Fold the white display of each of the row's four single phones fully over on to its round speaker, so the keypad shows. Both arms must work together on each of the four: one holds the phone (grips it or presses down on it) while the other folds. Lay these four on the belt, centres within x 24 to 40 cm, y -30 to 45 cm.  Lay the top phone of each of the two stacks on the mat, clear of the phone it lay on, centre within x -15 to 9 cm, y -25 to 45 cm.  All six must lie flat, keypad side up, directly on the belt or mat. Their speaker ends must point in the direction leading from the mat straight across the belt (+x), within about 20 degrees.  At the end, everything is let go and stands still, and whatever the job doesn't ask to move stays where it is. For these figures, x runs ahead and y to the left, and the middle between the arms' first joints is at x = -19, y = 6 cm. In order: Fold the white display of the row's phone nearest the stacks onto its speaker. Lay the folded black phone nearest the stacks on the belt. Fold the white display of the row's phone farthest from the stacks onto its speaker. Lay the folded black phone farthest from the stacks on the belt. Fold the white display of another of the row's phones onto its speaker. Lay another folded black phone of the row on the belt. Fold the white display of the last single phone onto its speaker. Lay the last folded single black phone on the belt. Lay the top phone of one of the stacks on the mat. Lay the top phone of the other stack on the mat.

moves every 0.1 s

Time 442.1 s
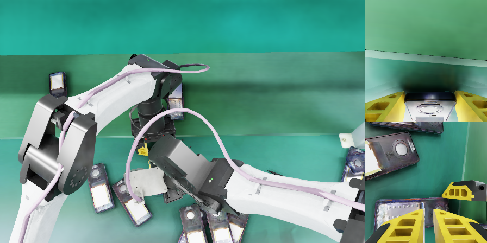C563 R482672309445575536484448584009 L484689325505594465599501517045

R504485523510506503500 L500499494
R506492512506503501500
R505493507504502501500 L499500511504499499490
R503495505 L500500518507499499490
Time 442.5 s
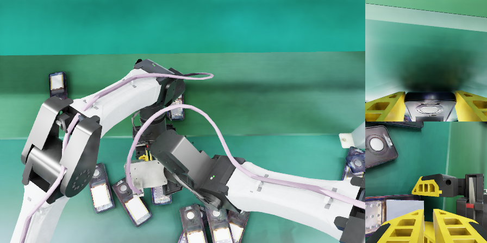C563 R483671313446573543488443581009 L485689319503591458599504515045

R503496502 L500500518507499499490
R502496499 L500500517507499499490
R501497498 L500500515506500499490
R500497499 L500500511504500499490
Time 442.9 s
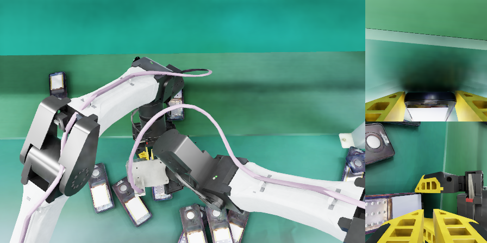C563 R484670314446572544488442580009 L485689322504593462599502516045

L501500506
L501500502
hold
hold
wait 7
